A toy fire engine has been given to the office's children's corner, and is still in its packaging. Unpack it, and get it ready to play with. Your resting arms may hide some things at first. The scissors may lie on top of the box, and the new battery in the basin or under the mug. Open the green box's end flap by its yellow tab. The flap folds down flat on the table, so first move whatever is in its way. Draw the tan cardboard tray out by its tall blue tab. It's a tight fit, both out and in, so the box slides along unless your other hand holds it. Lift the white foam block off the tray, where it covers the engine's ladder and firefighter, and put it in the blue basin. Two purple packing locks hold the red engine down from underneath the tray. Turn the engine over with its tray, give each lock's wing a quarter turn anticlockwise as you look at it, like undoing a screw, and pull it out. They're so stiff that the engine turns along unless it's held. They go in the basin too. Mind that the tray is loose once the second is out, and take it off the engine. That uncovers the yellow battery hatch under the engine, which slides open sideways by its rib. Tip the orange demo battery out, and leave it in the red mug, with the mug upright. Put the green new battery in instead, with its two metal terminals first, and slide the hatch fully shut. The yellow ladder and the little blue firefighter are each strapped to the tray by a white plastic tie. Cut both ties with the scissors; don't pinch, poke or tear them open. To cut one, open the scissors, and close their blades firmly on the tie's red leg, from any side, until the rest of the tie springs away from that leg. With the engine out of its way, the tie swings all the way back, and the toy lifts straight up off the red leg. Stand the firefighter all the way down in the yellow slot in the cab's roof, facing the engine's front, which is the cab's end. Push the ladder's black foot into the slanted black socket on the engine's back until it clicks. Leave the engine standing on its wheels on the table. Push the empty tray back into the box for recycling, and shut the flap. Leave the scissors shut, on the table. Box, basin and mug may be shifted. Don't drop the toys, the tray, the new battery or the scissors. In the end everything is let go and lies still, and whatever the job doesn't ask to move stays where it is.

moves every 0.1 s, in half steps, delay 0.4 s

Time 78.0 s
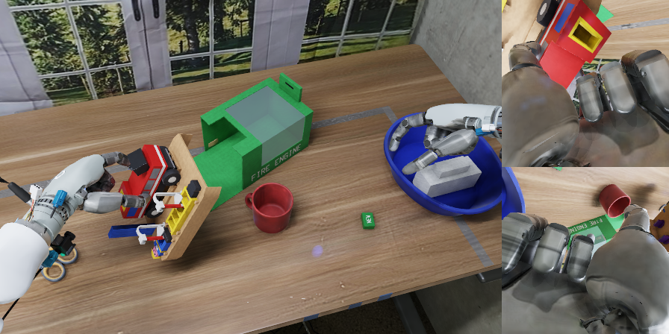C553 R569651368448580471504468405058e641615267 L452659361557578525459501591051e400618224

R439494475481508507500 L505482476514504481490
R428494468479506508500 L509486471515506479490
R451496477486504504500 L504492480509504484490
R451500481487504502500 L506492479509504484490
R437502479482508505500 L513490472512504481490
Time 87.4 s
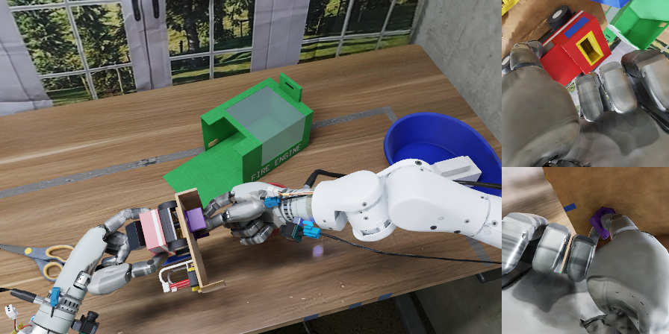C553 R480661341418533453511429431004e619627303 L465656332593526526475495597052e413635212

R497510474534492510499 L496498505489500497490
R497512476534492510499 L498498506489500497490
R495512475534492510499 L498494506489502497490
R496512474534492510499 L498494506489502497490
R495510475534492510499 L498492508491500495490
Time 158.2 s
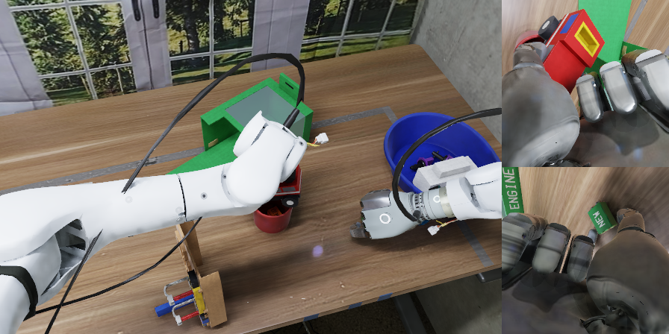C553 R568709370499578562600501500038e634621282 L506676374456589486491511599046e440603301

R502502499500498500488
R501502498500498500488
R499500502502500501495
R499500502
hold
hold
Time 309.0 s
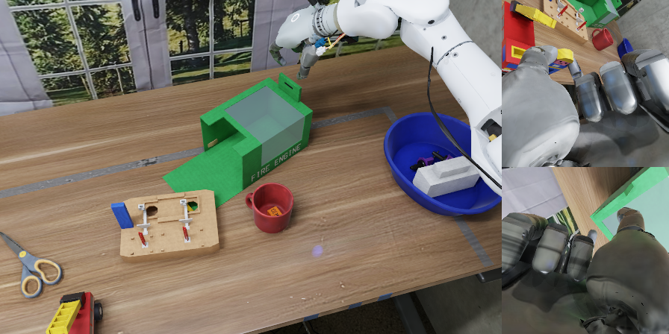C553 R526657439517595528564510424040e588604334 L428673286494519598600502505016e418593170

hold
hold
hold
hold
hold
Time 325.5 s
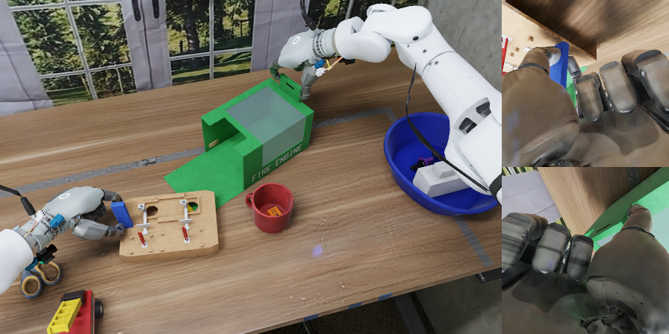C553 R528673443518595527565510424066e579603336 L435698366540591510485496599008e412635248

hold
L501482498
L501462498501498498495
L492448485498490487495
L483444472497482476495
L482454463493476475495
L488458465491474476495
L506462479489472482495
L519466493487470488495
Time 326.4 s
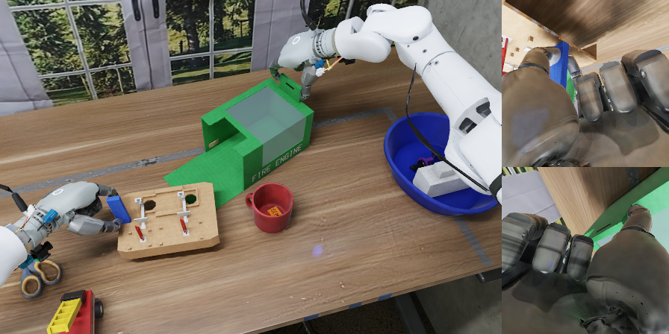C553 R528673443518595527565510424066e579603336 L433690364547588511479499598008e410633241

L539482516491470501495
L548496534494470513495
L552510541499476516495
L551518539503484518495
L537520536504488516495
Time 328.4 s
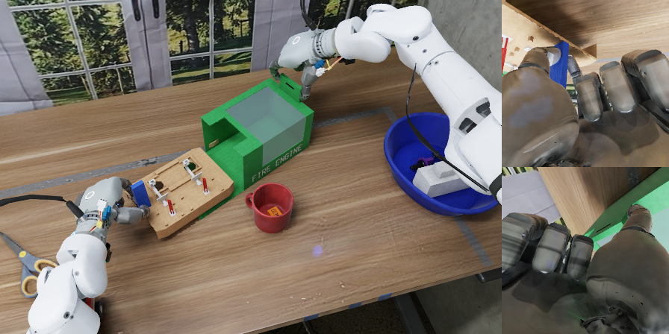C553 R528673443518595527565510424066e579603336 L444694375527592529435496576008e418644235

L499496502
L499496502
L499496502
L499496502
L499496502
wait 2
R492500491 L506506508
R482500484 L514518515502498501495
R475500480 L520522517
R473500479 L521522513
R475500480 L518512516
R475500480 L519506518
R475500478 L523504520
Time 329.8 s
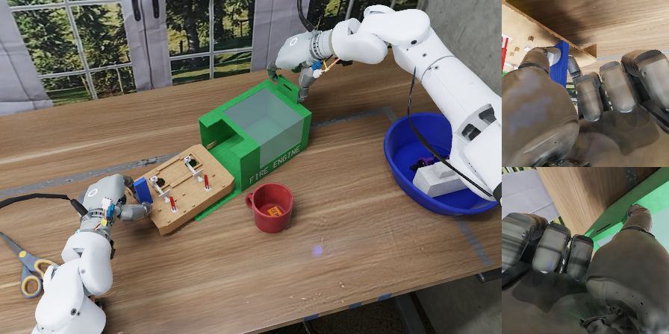C553 R526673441518595527564509424066e582606335 L445695377527591531434494575008e420645237

R472502477 L527502523
R467504471 L537502524
R465506471 L538500526
R469506472 L540502527
R469506472 L539502529
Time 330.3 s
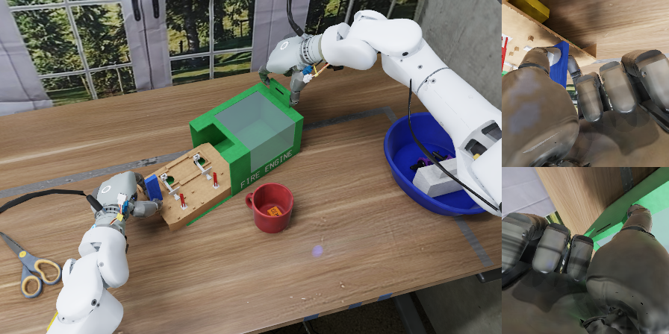C553 R521672437519594527563510423066e585611333 L450697382526592531433494574008e423647242

R470506474 L543502530
R472506475 L543502530
R474506475 L542504527
R475508478 L537504524
R481506482 L526502516
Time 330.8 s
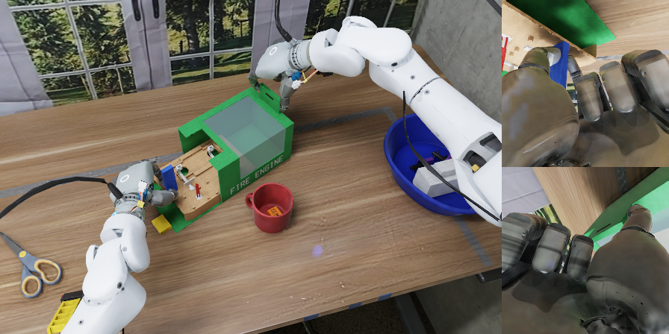C553 R516672432519594528564510423066e587615331 L458697388526591531433494574008e428649249

R484506485 L523502513
R484506485 L521502513
R486506485 L522502511
R483506487 L518502510
R487506488 L513502506
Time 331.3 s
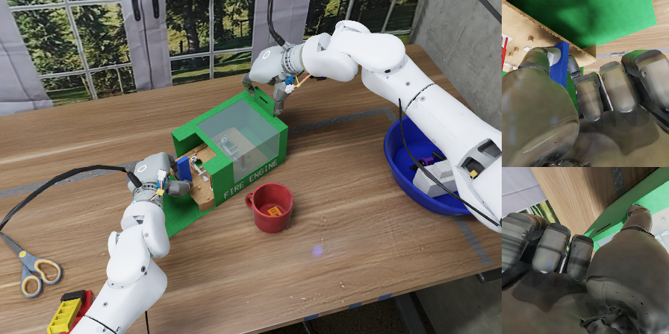C553 R512672430519594528564510423066e587617330 L465697394526591531433494574008e433649256

R485506487 L513502506
R484506485 L517502507
R484506485 L517502507
R485506487 L511502503
R486506490 L508502502
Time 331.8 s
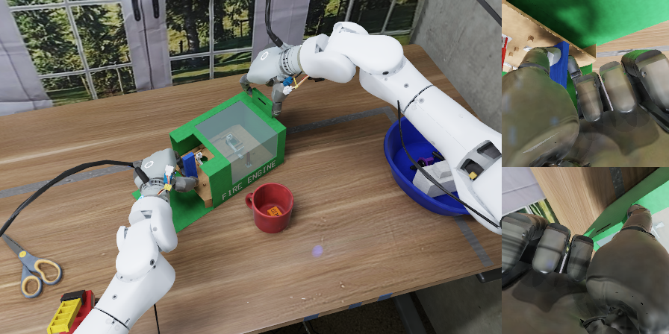C553 R511672429519594528564510423066e587617330 L467697396526592531433494574008e436649258

R488506490 L506502500
R488506490 L506502500
R490506491 L507502498
R490506491 L507502498
R490506491 L507502498
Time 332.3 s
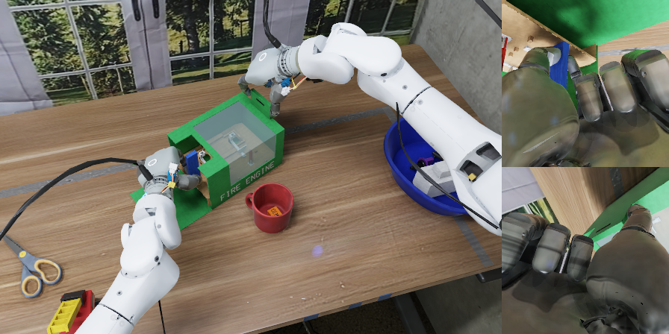C553 R510672428518594528564510424066e587617330 L469697398526592531433494574008e437649260

R490506491 L507502498
R490506491 L507502498
R494504494 L504502499
R497504495 L504502499
R497504495
R497504495
R499504498
hold
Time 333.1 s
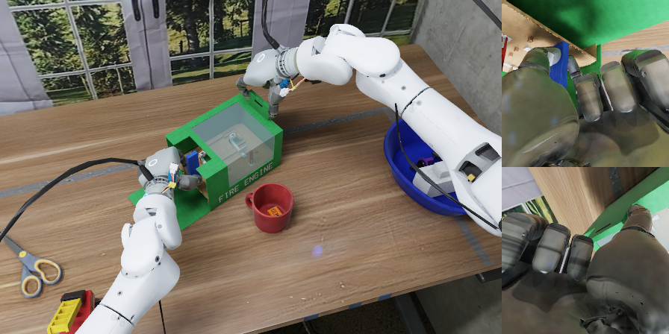C553 R510673427518594527564510424066e587618329 L469698398526592531434494574008e437649260

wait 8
L502500501500500500516
L502500501500500500516
L502500499500500500511
R505498504 L492504498
R507498504 L490504499
R507498504 L490504499
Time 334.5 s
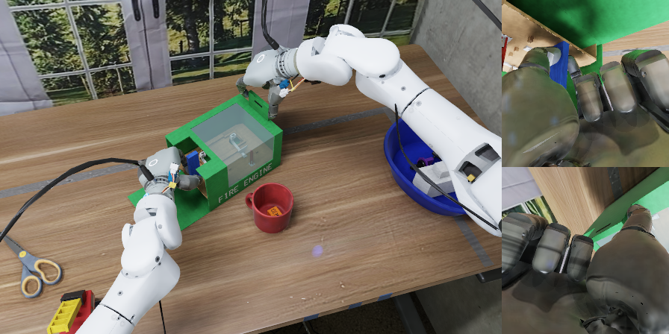C553 R509673427518595527564510424066e587618329 L470698398527591531434494575013e437649260

R507498504 L490504499
R507498504 L490504497
R507498504 L490504497
R507498504 L473498486
R505498504 L457490470
R505498504 L439486459
R503498503 L437482454
R503498503 L440488444492498506500
R503498503 L444494437488498511500
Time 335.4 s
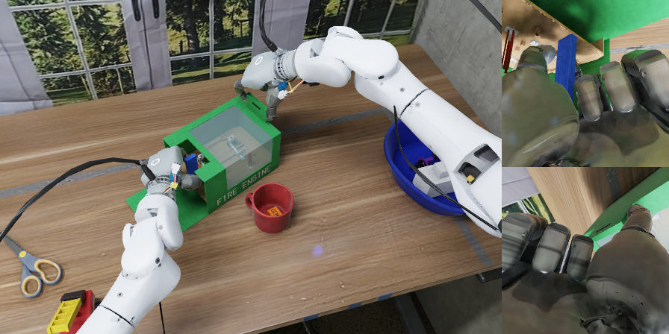C553 R508673426517595527565510425066e587618329 L470696396527591531435494576019e436649258

R503498503 L453496442488500511500
L455498440486500510500
L450498437486498512500
L453496440488498513500
L469498459491498508500
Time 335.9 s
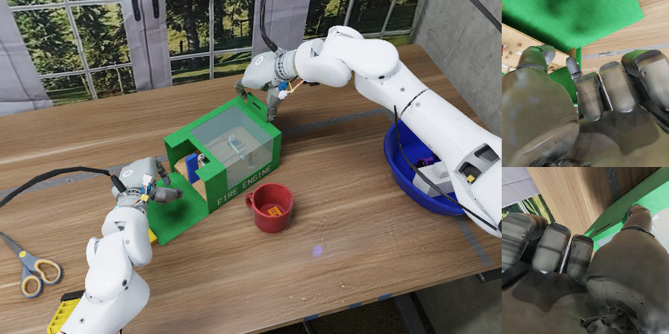C553 R509673426518595527565509425066e587618329 L458693384523594526435495576019e425647248

L473500467492498506500
L471500466492498506500
L468498467494498506500
L475498473494498506500
L477500478494498505500
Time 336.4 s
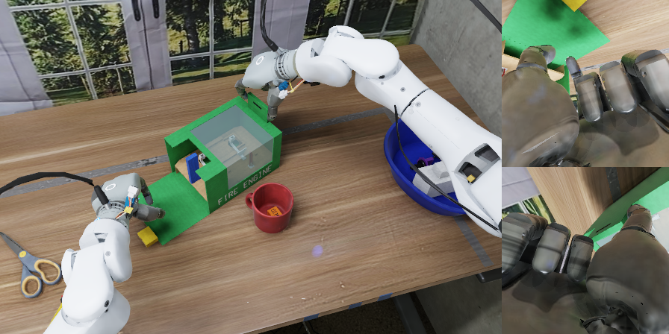C553 R509673426518595527565509424066e587618329 L451692371516597517436497577019e418643241

L481500482
L482502484497498503500
L482502484496498505500
L482500484496498505500
L484502483
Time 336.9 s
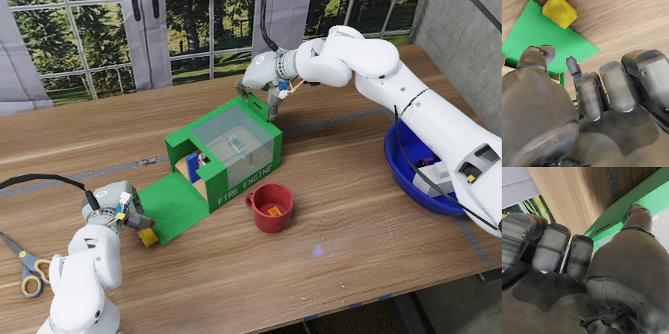C553 R509673426518595527565509424066e587618329 L447692365512599512436498577019e414640238

L486504490
L487504494
L488500498
L489500497
L489502497
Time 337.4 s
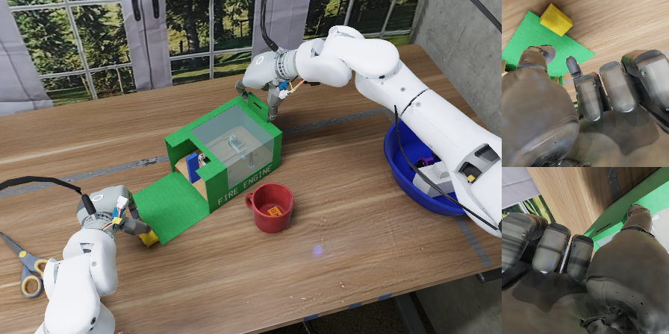C553 R509673427518595527565509424066e587618329 L445692362510599511436498577019e413638237

L489502497
L488502498
L488500498
L488500498
L488500498
L488500498
L488500498
L490500499
L494502498
L496502499
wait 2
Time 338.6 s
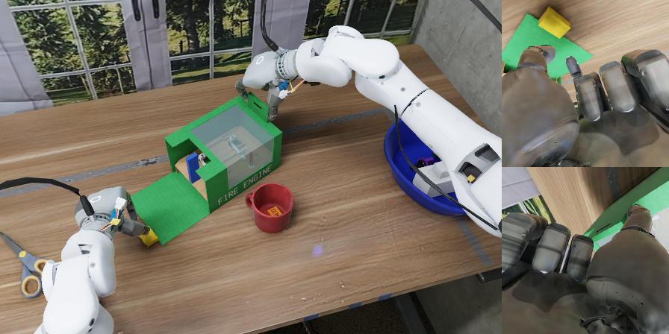C553 R509673427518595527565509424066e587618329 L444692362509599511436498577019e412638236

hold
L499514498498500501540
L499528498498500501540
L501544496498500499521
L505548497
L506548495496502499500
L506532495
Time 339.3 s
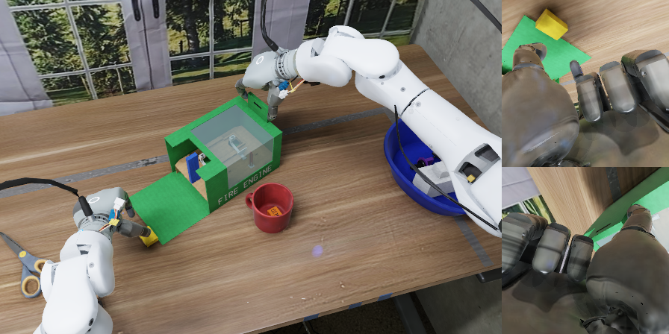C553 R509673427518595527565509424066e587618329 L443693362509599510436498576047e413638236

L504524499
L506522500
L507524498
L505522497
L506516500
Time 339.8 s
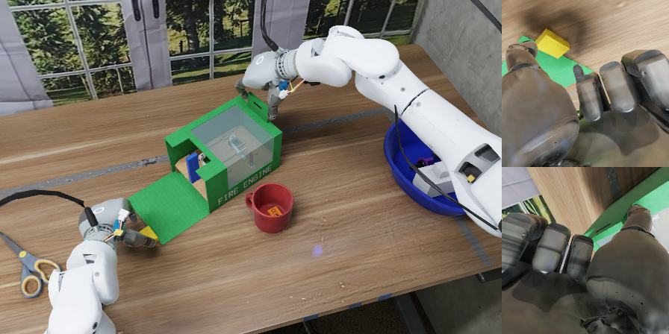C553 R509673427518595527565509424066e587618329 L443702362509599509436499577057e414640236

L506514500
L506514500
L506514500
L506516500
L506510500
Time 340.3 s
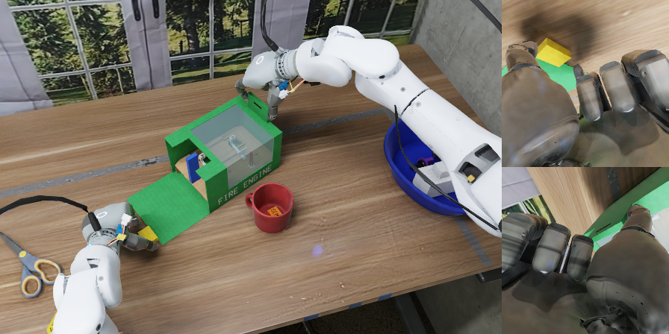C553 R509673427518595527565509424066e587618329 L443706362509599509436499577057e416642236

L504506499
L506502500
L506502500
L504502499
L504502499
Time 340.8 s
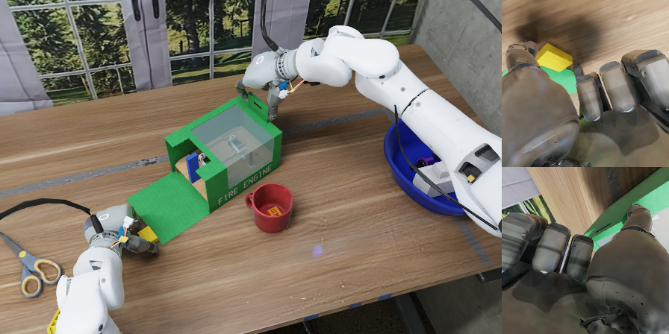C553 R509673427518595527565509424066e587618329 L444708362509599509436499577057e417642236

L504502499
L504502499
L504502499
L504502499
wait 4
L500498500500500500495
L500498500500500500495
L500498500500500500489
L500498500500500500489
L500498500500500500489
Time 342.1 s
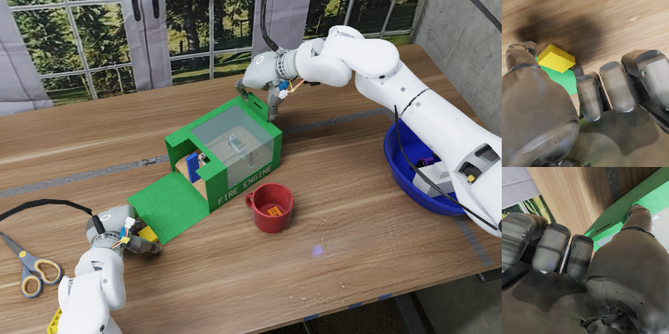C553 R509673427518595527565509424066e587618329 L444708362509599509436499577057e417643236

L500498500500500500489
L500498500500500500489
L498500499500500500489
L498500499499500502495
L503472505503500497495
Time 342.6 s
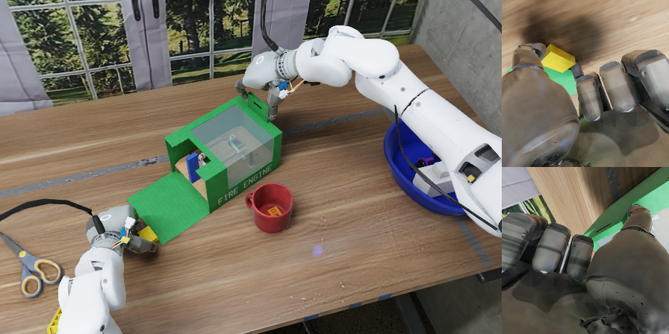C553 R509673427518595527565509424066e587618329 L444708362509599509436499577039e417643236

L508446509508498494495
L514428515511500491505
L519424518509500490500
L524426524509500492500
L531426528509500492500
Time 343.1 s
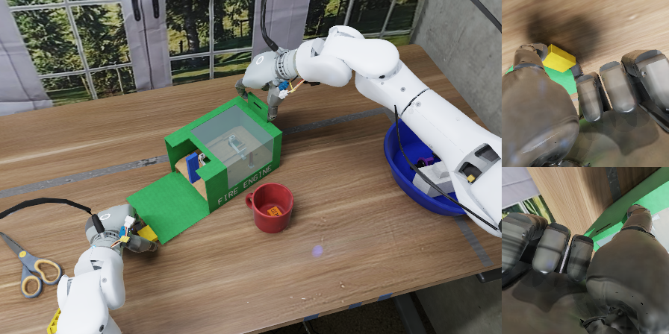C553 R509673427518595527565509424066e587618329 L445706362510599509436499577037e416642236

L538430534511502491500
L541430538511502491500
L546438541509502490500
L549442544509502490500
L553452545509500492500
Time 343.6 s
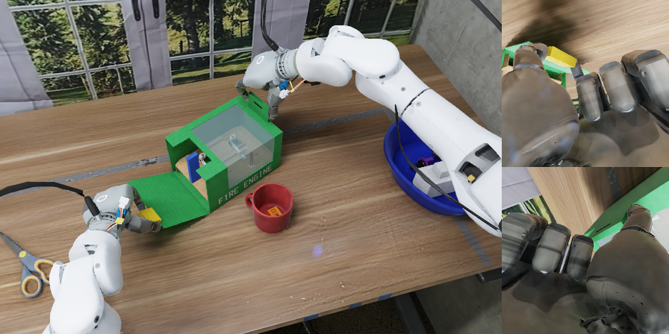C553 R509673427518595527565509424066e587618329 L450689366517597516435499576037e416642238

L553460545509500492500
L555470546509502492500
L548478542507502492500
L534486531504500495500
L528492525503500497500
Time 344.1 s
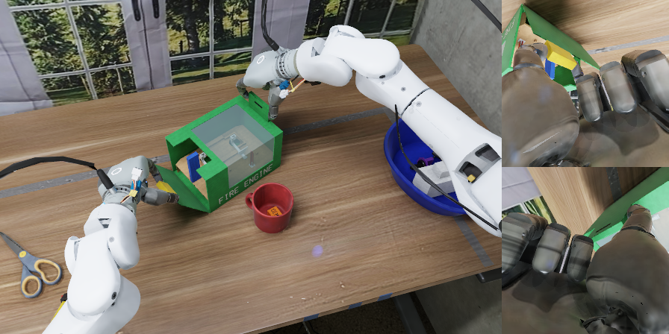C553 R509673427518595527564509424066e587618329 L460679375523595521435499576037e420644245

L527494523503500497500
L523496522503500497500
L516498515
L512498514502500499500
L512498514
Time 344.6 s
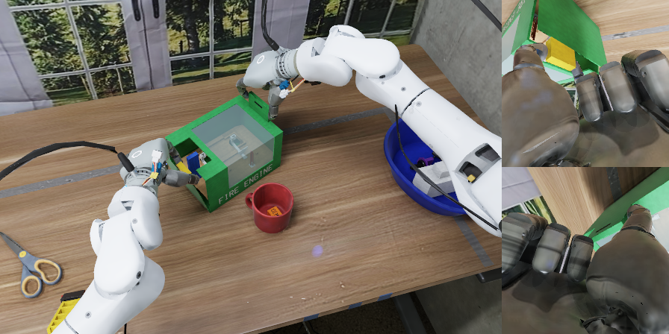C553 R509673427518595527564510424066e587618329 L469675382528593525436499576037e426646252

L512498514503500497500
L513498512
L511498512
L509498511
L506498508
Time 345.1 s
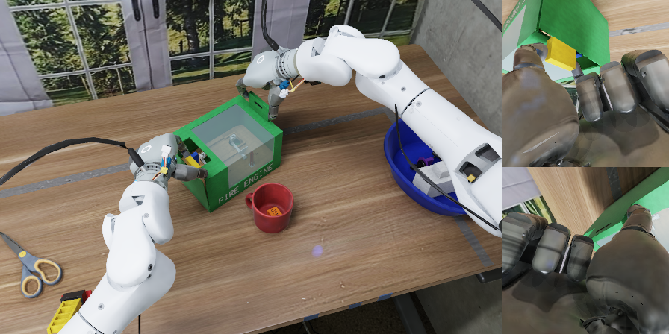C553 R509673427518595527564510424066e587618329 L473674386530592527436499576037e429647255

R497502497 L505498506
R495502496 L503498503
R495500496 L503498503
R495500496 L503498503
R495502496 L503498503
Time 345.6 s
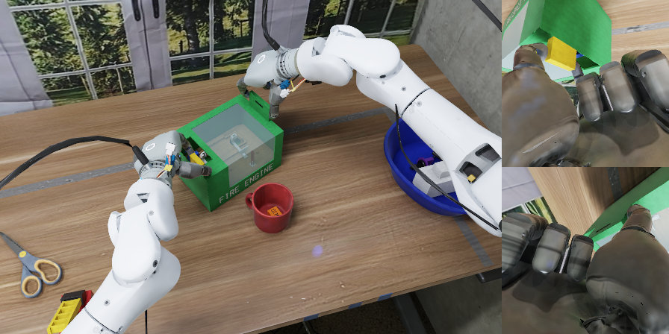C553 R510673427518594527564510424066e587618329 L475674387530591527435499576037e430647256

R495502496 L503498503
R495500496 L503498503
R495500496 L503498503
R495502496 L503498503
R495502496 L503498503
R495500496 L503498503
R495500496 L503498503
R499502498500498500530 L501498502502500499529
R502502499500498500530 L501498502502500499529
R504502499500498500523 L500498500500500500517
R511502503
R511496503 L488472492
R512488502 L481446486
R511490503 L481452492
R508470500 L480446492
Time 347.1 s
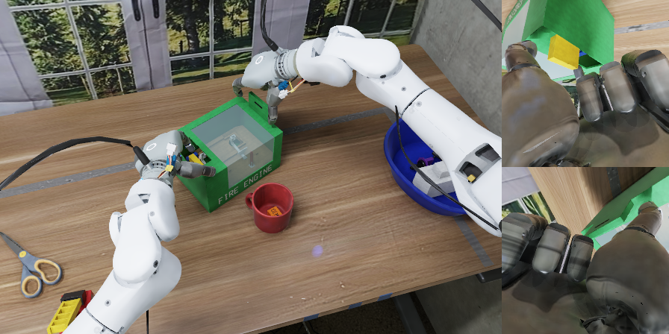C553 R508673426516595528566510425089e587618329 L475674387531591528435499576059e430647256

R506452495 L476438482
R501450496 L479446494
R506464502 L489472503
R510480503 L498496501
R511484505
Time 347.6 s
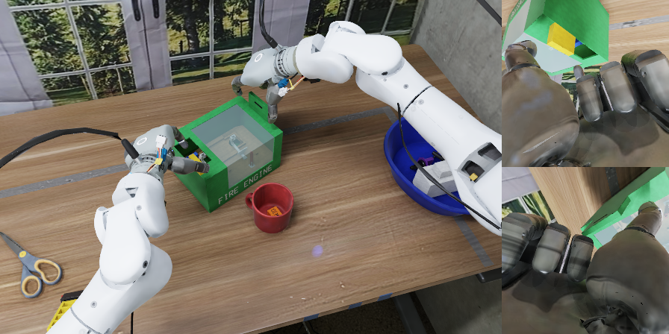C553 R508669424517595527566509425089e588617329 L472666384531591526436500577060e426645256

R509484505
R511484505
R511484503
R511486505
R510492507
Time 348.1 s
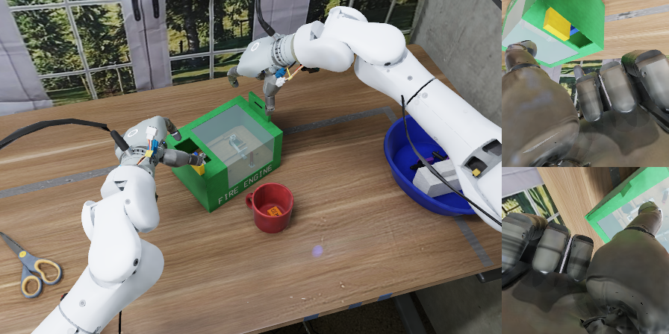C553 R506662423516595527566510426089e589616330 L470661383531591528435498576060e424643256

R512498508
R512500508
R513500506
R513500506
R512500508
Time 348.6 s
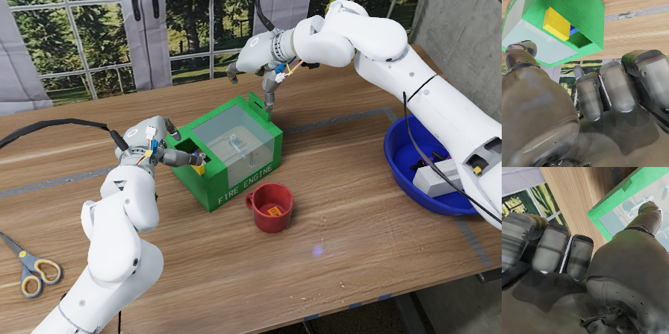C553 R506659422516595528566510426089e589616330 L470661383530591528435498576060e424643256

R512504508
R512504508
R513502506
R513502506
R513502506
R512502508
R512502508
R511502505
R511502505
R509502505
R509502505
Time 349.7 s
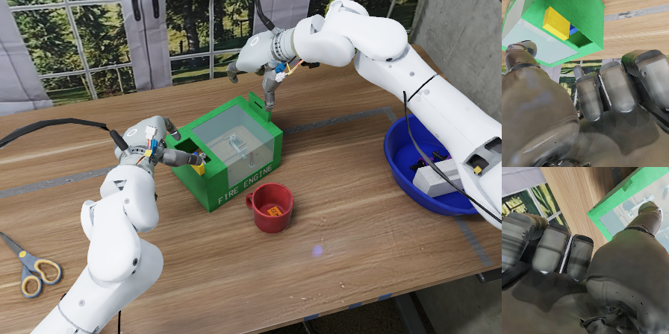C553 R506659422516595528566510426089e589616330 L470661383530591528435498576060e424643256

R509502505
R509502505
R509502505
R507502504
R503502503
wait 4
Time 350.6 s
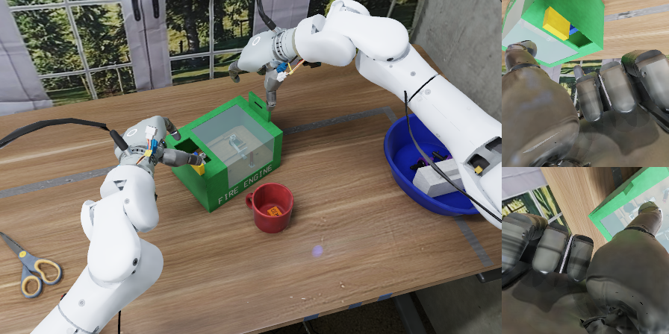C553 R507659423517595528565510425089e589616330 L470661383530591528435498576060e424643256

hold
hold
hold
hold
hold
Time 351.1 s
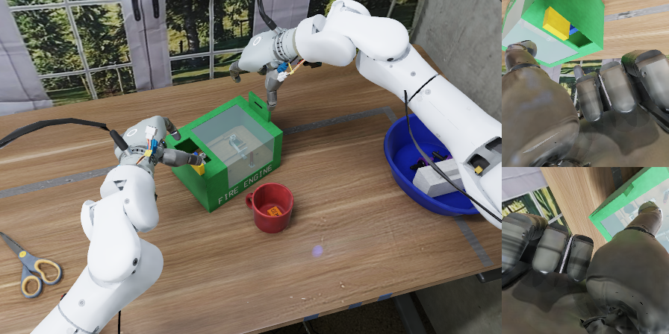C553 R507659423517595528565510425089e589616330 L470661383530591528435498576060e424643256

hold
hold
hold
hold
hold
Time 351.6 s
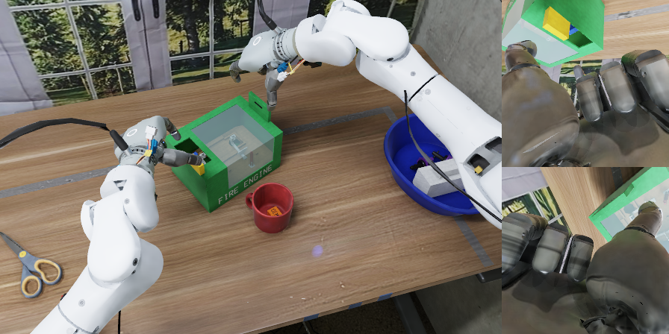C553 R507659423517595528565510425089e589616330 L470661383530591528435498576060e424643256

hold
hold
hold
hold
hold
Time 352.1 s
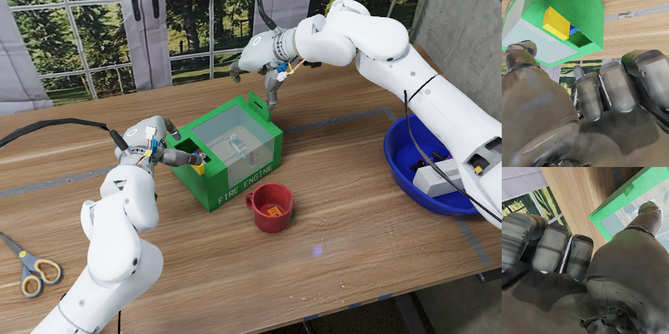C553 R507659423517595528565510425089e589616330 L470661383530591528435498576060e424643256

done
